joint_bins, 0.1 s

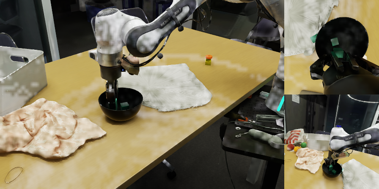R joints 27 45 12 -77 -13 122 16, 598 432 49, 0 0 -100, -43 90 0, 38. Camera 122 1175 606, 37 -78 -51, -90 -43 0

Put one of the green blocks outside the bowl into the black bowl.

128 128 128 128 128 128 128 0
